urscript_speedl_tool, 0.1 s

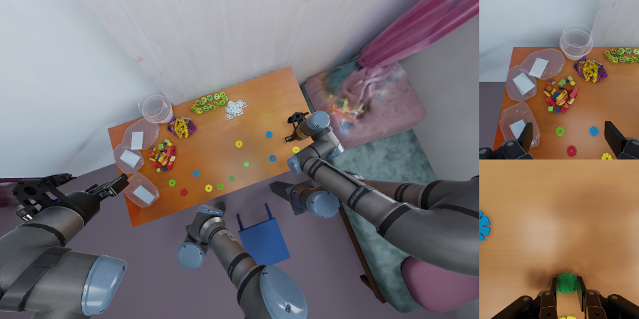R 305 877 206, 0 100 -1, 94 0 35, 28. L -401 469 -21, -18 88 44, 93 1 35, 88. Camera 890, -1 100 10, 100 1 0

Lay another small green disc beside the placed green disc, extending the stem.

speedl(in_tool([0.001, 0.002, -0.029, 0.00, 0.00, 0.00]), a=5) # right
rq_move(187) # right
speedl(in_tool([0.000, 0.000, 0.000, 0.00, 0.00, 0.00]), a=5) # left
rq_move(0) # left
